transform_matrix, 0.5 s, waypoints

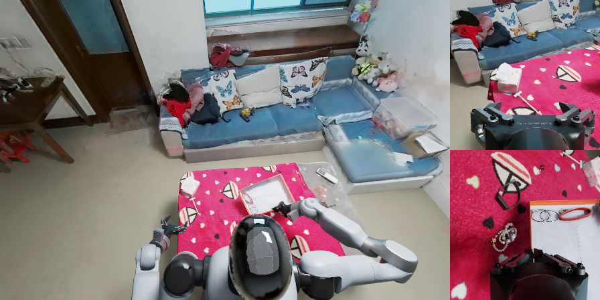R 406 -195 143, 33 48 -81, 70 45 55, 3. L 308 351 237, 80 -20 -57, -26 -97 -2, 102. Camera -107 60 1356, 63 3 -78, 3 -100 -2
right matrix: -0.631 0.703 0.328 0.406 0.752 0.449 0.482 -0.195 0.192 0.551 -0.812 0.143; gripper: 0.003
left matrix: 0.543 -0.256 0.800 0.308 -0.161 -0.967 -0.200 0.351 0.824 -0.020 -0.566 0.237; gripper: 0.102

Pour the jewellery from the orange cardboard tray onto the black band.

right matrix: -0.714 0.536 0.451 0.393 0.696 0.469 0.544 -0.199 0.081 0.702 -0.708 0.131; gripper: 0.000
